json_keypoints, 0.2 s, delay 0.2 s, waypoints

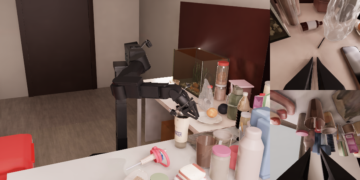R 315 -757 265, 59 -39 -70, 55 83 0, 25. L 576 52 15, 70 -39 -60, -37 -91 16, 10. Base. Camera -207 -2018 896, 15 93 -34, 99 -16 0
{"right": {"points": [244.5, -709.6, 350.1, 302.8, -775.7, 265.5, 328.0, -737.8, 265.5]}, "left": {"points": [491.8, 98.7, 86.2, 570.4, 38.3, 16.9, 581.6, 65.8, 12.1]}, "base": [0.0, 0.0, 0.000]}

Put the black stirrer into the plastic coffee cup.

{"right": {"points": [245.2, -709.1, 350.0, 302.7, -775.7, 265.2, 328.1, -737.8, 264.9]}, "left": {"points": [500.2, 103.6, 98.0, 569.2, 34.7, 25.4, 587.4, 68.2, 21.0]}, "base": [0.0, 0.0, -0.001]}
